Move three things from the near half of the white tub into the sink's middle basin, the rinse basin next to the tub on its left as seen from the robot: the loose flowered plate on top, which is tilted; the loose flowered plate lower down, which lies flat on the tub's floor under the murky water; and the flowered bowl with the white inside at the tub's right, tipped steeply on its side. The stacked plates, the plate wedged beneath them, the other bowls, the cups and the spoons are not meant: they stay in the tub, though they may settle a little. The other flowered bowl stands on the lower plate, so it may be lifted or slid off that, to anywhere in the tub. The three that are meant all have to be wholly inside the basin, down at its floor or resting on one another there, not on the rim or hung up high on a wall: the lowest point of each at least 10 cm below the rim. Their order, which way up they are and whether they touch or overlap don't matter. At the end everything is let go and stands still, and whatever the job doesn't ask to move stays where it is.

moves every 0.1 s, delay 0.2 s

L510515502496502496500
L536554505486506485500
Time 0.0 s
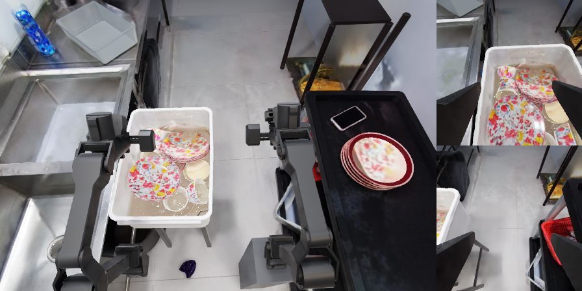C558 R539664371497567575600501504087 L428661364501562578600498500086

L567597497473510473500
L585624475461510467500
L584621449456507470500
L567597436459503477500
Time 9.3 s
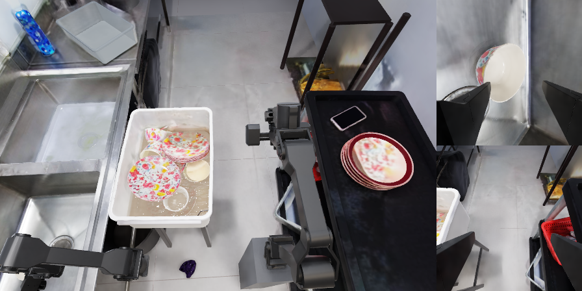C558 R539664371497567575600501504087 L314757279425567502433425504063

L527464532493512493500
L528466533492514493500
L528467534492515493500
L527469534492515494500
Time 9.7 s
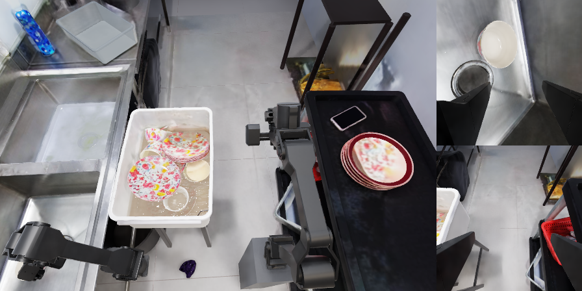C558 R539664371497567575600501504087 L325743291433574507429433523063

L527470534491515494500
L528470533491516494500
L529468532492516495500
L531467532493516495500
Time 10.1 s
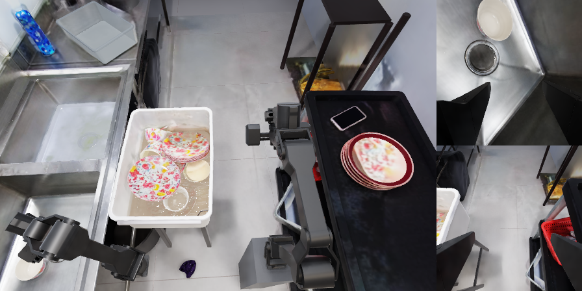C558 R539664371497567575600501504087 L337731304442581511431444547063

L533468531493516495500
L534468531493517496500
L534467530493517497500
L534467529493517497500
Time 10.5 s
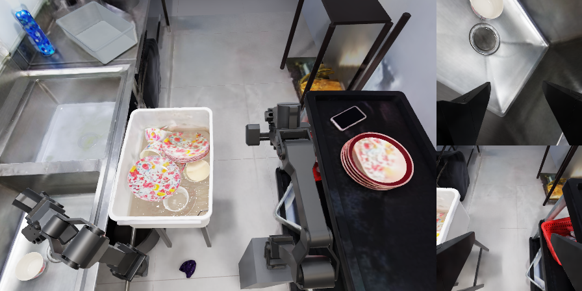C558 R539664371497567575600501504087 L351719316451586515441455567063

L536467528494517497500
L537467527494517498500
L537467527494517498500
L537468526494518499500
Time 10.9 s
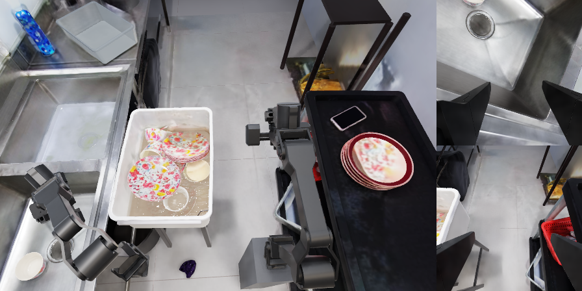C558 R539664371497567575600501504087 L366706326458589517457464583063

L538468525495518499500
L538468524495518499500
L539467524495518499500
L533472521496515500500
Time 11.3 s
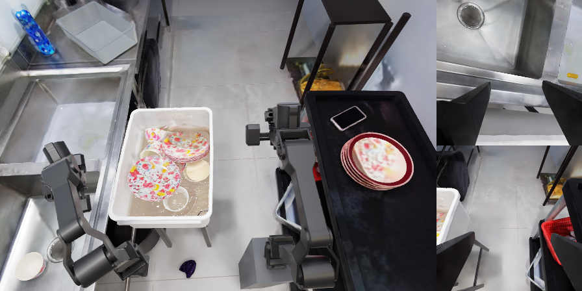C558 R539664371497567575600501504087 L382694335465592519479472594063

L528477517497512500500
L514487509499506500500
L504494503
hold
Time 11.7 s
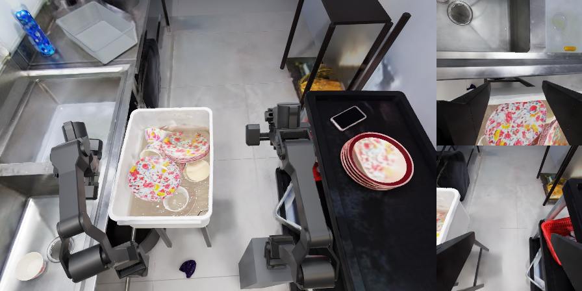C558 R539664371497567575600501504087 L393685341468593520496477597063

hold
L503502504499503500500
L511509513494512500500
L523518524489523500500
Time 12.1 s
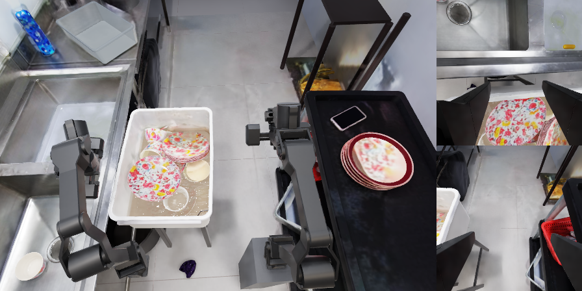C558 R539664371497567575600501504087 L393685342468593520496477597063

L536527533484533500500
L548536537481540500500
L559542536479546501500
L567547529477550501500
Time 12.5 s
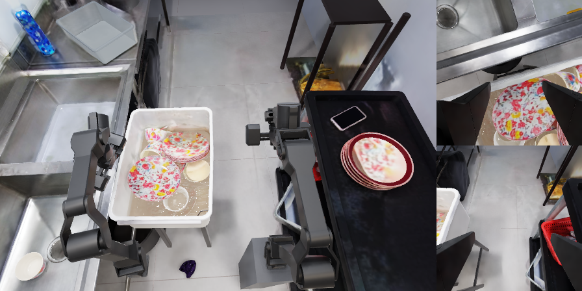C558 R539664371497567575600501504087 L407696352475596513537497593063

L571548521477551501500
L571549512477549502500
L565546503479544502500
L556540497483538502500
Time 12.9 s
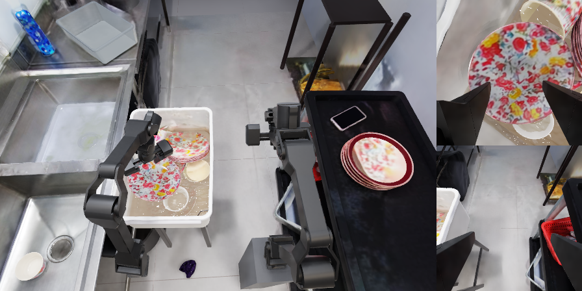C558 R539664371497567575600501504087 L436716359477597498587522544063

L541531493487529502500
L525519495492518501500
L509507498497507500500
hold
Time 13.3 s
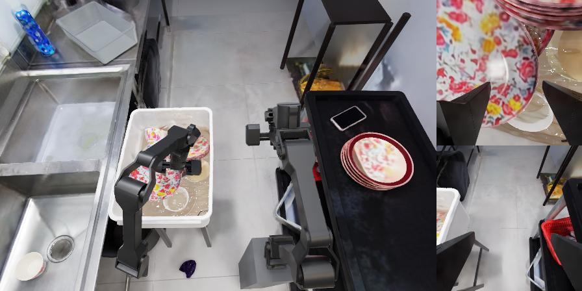C558 R539664371497567575600501504087 L453729355471595490596529499063

hold
hold
hold
hold
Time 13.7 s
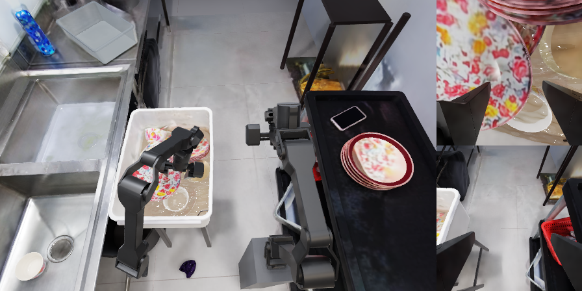C558 R539664371497567575600501504087 L453729355471595490596529498063

L498507500
L493522498499501500500
L491526497
L495516498
L499504500
hold
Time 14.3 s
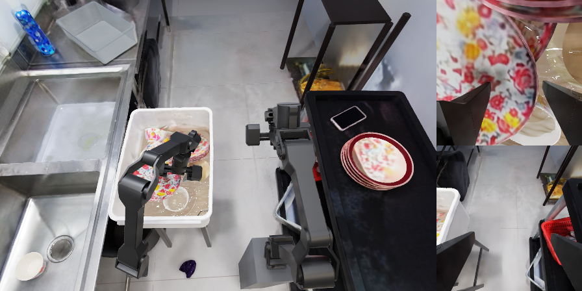C558 R539664371497567575600501504087 L450737355472595490596528497063

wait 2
L502501499499500499492
L505501500499499499492
L505501500500499499484
L502501500500500500484
